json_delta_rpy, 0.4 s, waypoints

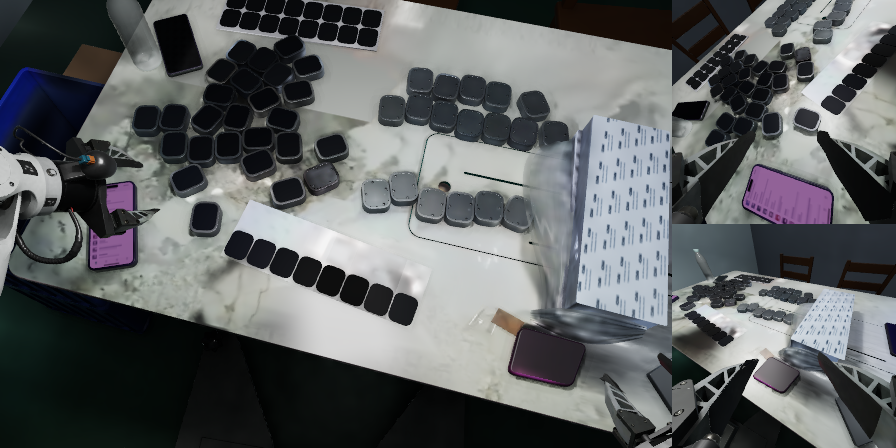R 264 -394 182, 76 34 -56, 40 -91 -1, 82. L 438 318 133, 49 -39 -78, -81 -54 -24, 82. Camera 111 -39 835, 41 7 -91, 16 -99 0

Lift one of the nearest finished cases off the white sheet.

{"left": {"position": {"x": -6.1, "y": 3.7, "z": -36.2}, "rotation": {"roll": 9.7, "pitch": 5.1, "yaw": -8.4}}}
